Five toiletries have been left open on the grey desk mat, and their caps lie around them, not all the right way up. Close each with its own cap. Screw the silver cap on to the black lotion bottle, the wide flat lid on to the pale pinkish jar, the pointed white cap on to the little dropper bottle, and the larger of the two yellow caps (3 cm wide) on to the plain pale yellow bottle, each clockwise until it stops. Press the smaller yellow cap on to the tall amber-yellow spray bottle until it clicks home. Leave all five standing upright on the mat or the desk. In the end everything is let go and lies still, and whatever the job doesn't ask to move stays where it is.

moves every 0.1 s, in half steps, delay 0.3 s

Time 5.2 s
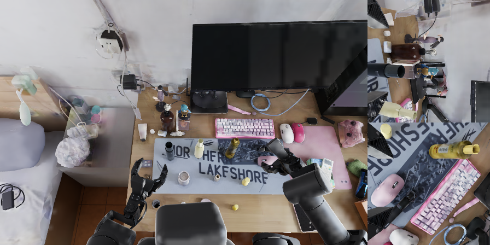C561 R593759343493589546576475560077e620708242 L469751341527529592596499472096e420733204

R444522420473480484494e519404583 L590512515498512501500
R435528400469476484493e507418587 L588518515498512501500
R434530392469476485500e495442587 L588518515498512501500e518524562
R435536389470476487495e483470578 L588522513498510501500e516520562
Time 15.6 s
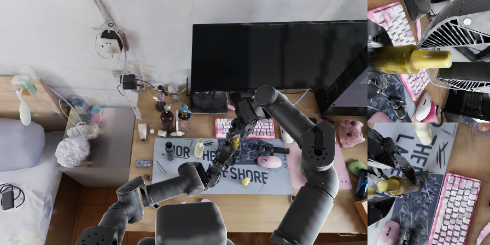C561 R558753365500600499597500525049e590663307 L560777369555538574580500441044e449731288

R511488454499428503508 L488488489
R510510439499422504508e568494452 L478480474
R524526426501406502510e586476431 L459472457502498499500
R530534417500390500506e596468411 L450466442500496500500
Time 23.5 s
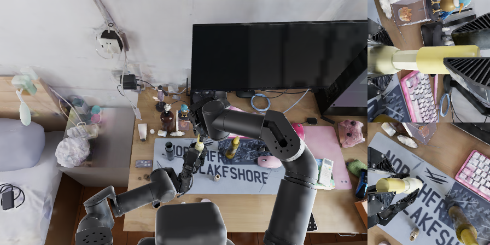C561 R516752365500600500555500416029e568650312 L518781370534543583593500462043e421734279

R501520502e508520504
R501512504e510518503
R501506502
hold
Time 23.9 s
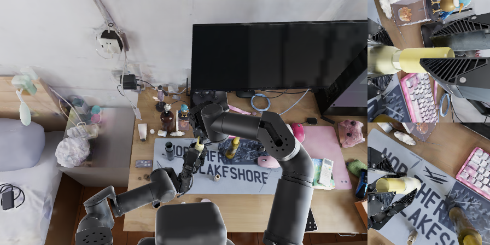C561 R516758365501600500555499416029e568654313 L518781370534543583593500462043e421734279

hold
hold
hold
hold
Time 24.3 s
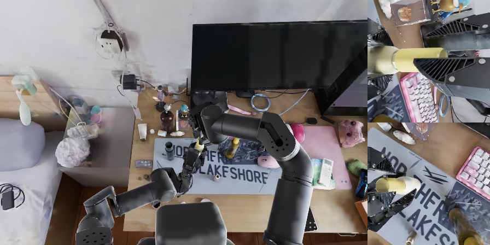C561 R516759365501600500555499416029e568656314 L518781370534543584593500463044e421734279

R500504500502518499490
R497508499500536500490
R497506499500554500490
R496502499501568502490
R496500499501574502490
R494500500499574503490
R493502498498574501490
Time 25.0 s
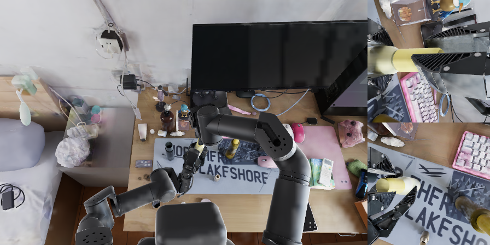C561 R516760365500600500525500403029e566658315 L518781370534543583593500462044e421734279

R493502498497574503490
R496502499499568503490
R498502501499562503490
R499502503500554500490
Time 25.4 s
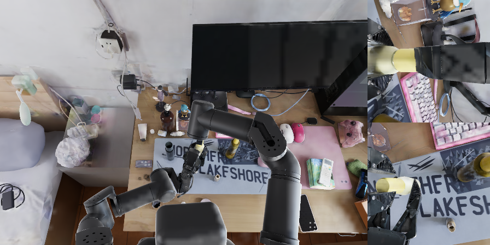C561 R516760365500600500471500404029e560664316 L518781370534543583593500462044e421734279

R502502506500548500490
R506502504500544500490
R509504501500542500490
R509506501499540498490
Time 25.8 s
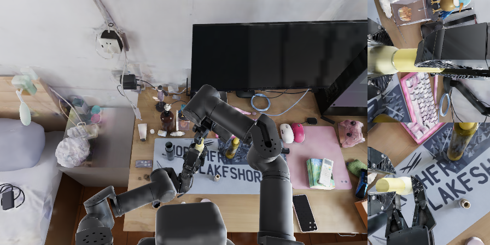C561 R516760365500600500433501425029e556673317 L518781370534543583593500462044e421734279

R509510497499540498490
R508510497500538500490e544504497
R507510495498538501490e552496496
R511508496501534496490 L503496501
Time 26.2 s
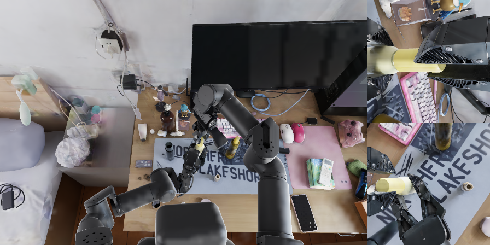C561 R516760365501600501415501448029e556676317 L518781370534543583593500462044e421734279

R505506496499536498490 L503496501
R502506495500536500490 L501496502
R502508495500536500490 L501496502
R502506493500538500490
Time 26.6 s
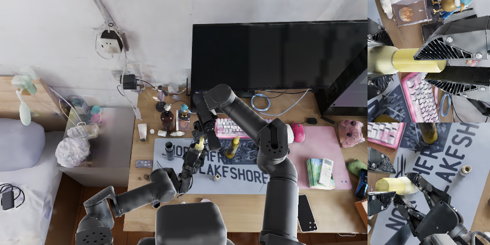C561 R516761365500600500404500474029e565677316 L518782369534544583593500462044e421734279

R502506493498538501490 L503496501
R501504491498546501490 L503496501
R499502492497558499490 L503496501
R499502492499568498490 L503496501
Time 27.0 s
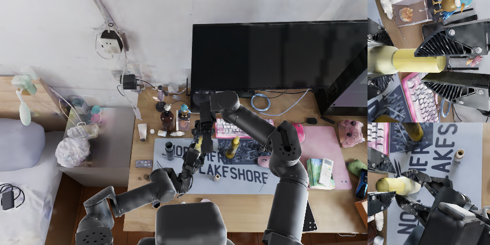C561 R516761365500600501400500501029e575678314 L517782369534544583593500463044e421734279

R497502492500572500490e533528484
R495502491499574503490e521532486
R493504492499576503490
R493502492498574501490
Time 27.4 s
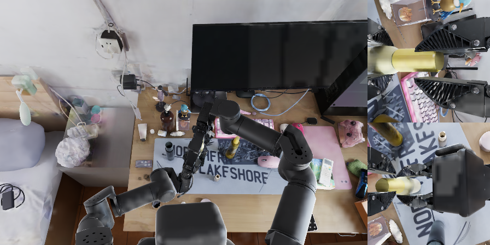C561 R516761365501600501411501546029e582680311 L518781370534543583593500462044e421734279

R494500494500574500490
R492500494501574502490
R492502496501576502490
R496502499499550503529
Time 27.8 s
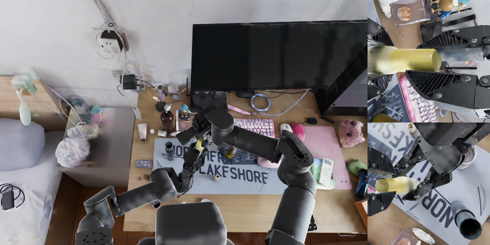C561 R517761365501600501450500587029e582685310 L518781370534543583593500462044e421734279

R498502501498526501529
R500500500500512500523
R497500497500502500509
hold
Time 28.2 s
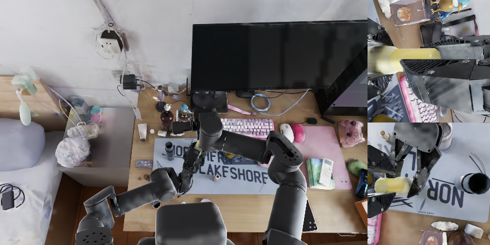C561 R516761365501600501492499600041e577688311 L518781370534543584593500463044e421734279

hold
hold
R497488497 L500500500500500500535
R496476495499500503500 L500500500500500500535
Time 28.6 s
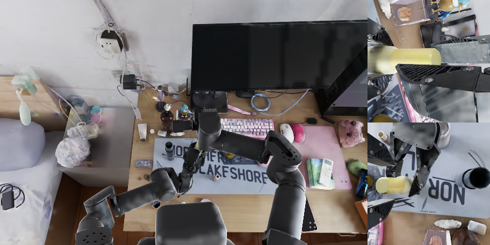C561 R516761365501600501495499600057e576688312 L518781370534543584593500462044e421734279

R501456496506502504500 L500500500500500500527
R505444496513502506500 L500500500500500500511
R509452488521500512508 L493492481498500501500
R517466481527500516508 L485482463496500499500
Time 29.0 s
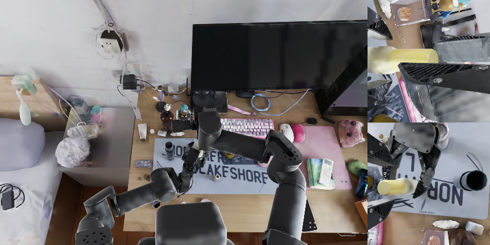C561 R516758364500600501495499600057e577687311 L518781370534543584593500462071e421734279

R521490469524500521511 L481476435483500495500
R520504467521500524508 L479472418472502493500
R521518463516500528509 L494472411459502493500
R518526462514498529506 L501476413451502494500
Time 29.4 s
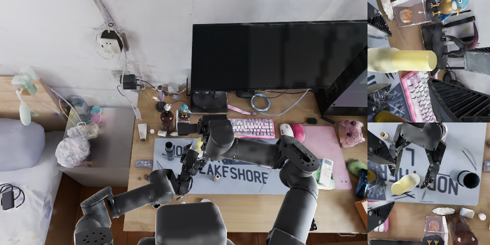C561 R518749362491598517496482598064e588688306 L516778365534546582593498463077e418733278

R518538460509498531507 L514480414450500497507e516510497
R516544460505498532505 L511488418451496500507e535518498
R518548462501500532505 L524498413450492503508
R516552462498498530500 L520506414450492509505
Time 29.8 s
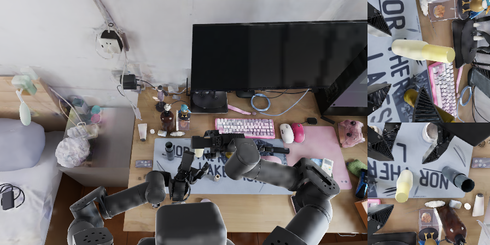C561 R521752357471591531499468595073e603700290 L515775345536568563592483466078e413732277

R518556466496498529500 L524516413452490513500
R520558467496498529500 L522522414455488518500
R518558468493496528500 L525532408459488521500e510398636
R518560468489496527500 L507542417465490534500e534388632
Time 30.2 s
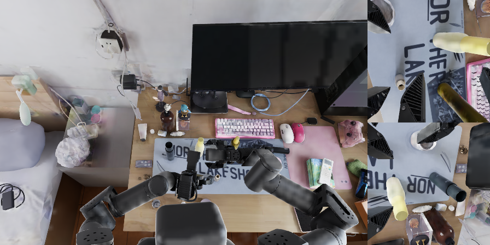C561 R522759350449580532504465594078e614707270 L518775327529589536595477480086e422734280

R517554475488496526500 L503550435476492534500
R515550478488496521500 L510552444480494528500
R509538484490496514500 L505550460485494518500
R504528488493498511500 L502542482495498510500e529484515
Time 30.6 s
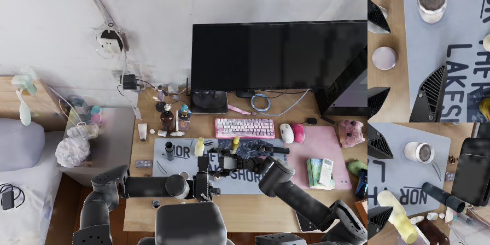C561 R524769344432568526507471595079e619707259 L523781309513599509599488496086e429721297

R502512493496500506500 L497526492e511484513
R503508497 L496508499
hold
L497504499
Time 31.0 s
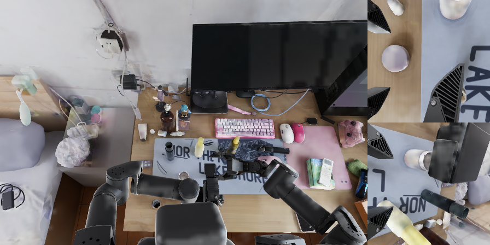C561 R526775341424562521507476597079e618709256 L524790301502600500600498500086e438718302

L497502499
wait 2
L498520494
L496540489
L496548489
L497546492e512488509
L499536498e514482514
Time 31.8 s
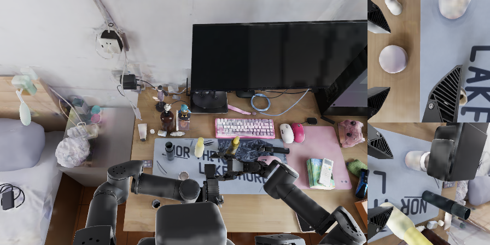C561 R526776341424562520507477597079e618709256 L524793301501600501600499500086e438717302

L496526506
L496518501499500503460
L499512496498502501460
L501506496498502501460
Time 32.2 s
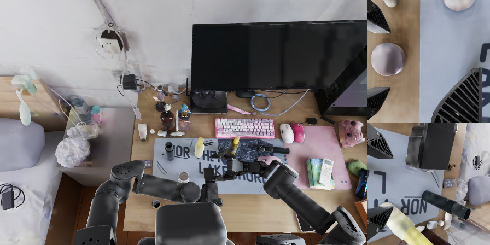C561 R526776341424562520507477597079e618709256 L524801300501600500600499500086e440716303

L499502496498500501479e504492505
L499500498500500500486e504492505
L499502498500502500486
R497508497499498504500 L501482496500500500486
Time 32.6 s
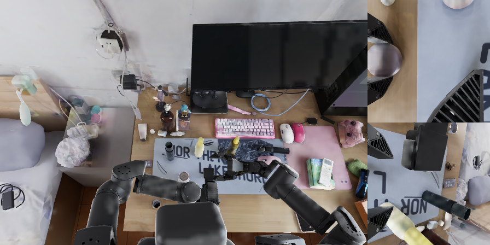C561 R526776341424562520507477597079e618709256 L523803301501600500600499500054e440716303

R492516494497496510500 L501462496
R485530488492494513506 L491436505500496500490
R480540486490494514506 L479422514500490500490
R474540482487494517507 L457424528501482497490e451452524
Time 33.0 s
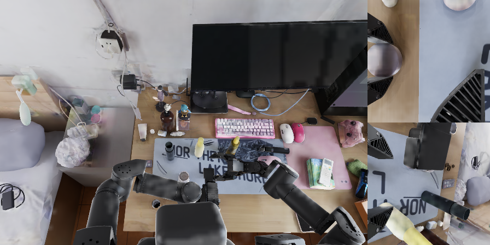C561 R525777341423561519507478597079e617711257 L523801300500600500600500499054e440715304

R470536477484492521500 L438432535501478497490e433444522
R467522473484490521500 L427436551503474501490
R463508473482490521500 L432438554500474500490
R458502479486492515500 L446446557502474499490
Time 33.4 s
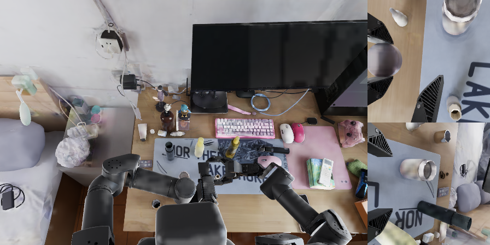C561 R521784337415552510504487599085e611718258 L517787303501600499600499509054e433709307

R458504483491494510500 L456454556502474499490e461446510
R464504489494496506500 L475486537500484500490e481452513
R475508496e479518501 L481510530503492501490
R487504500 L488518508
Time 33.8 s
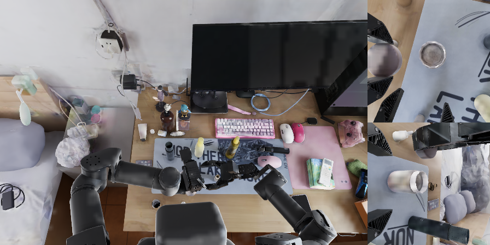C561 R513786331409542499498498600086e605724260 L504776313500600499596500528054e421701308

L494508502
hold
hold
hold
